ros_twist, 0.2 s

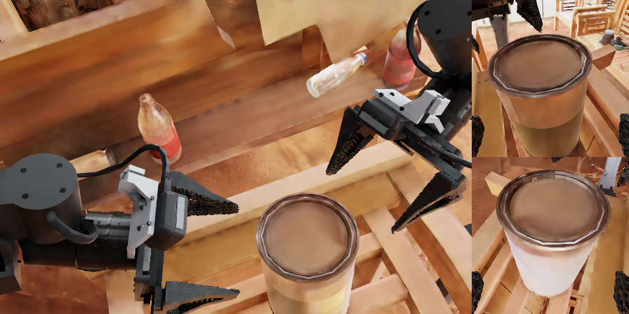R -28 -91 425, -34 81 -49, 93 36 -6, 94. L -40 72 424, -27 -93 -26, -96 28 0, 94. Camera -237 83 872, 56 -10 -82, -29 -95 -8

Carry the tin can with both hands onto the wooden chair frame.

right_twist: {linear: {x: 0.001, y: 0.000, z: 0.005}, angular: {x: 0.00, y: 0.00, z: 0.00}}
right_gripper: {position: 0.094}
left_twist: {linear: {x: 0.000, y: 0.000, z: 0.000}, angular: {x: 0.01, y: 0.01, z: 0.00}}
left_gripper: {position: 0.094}
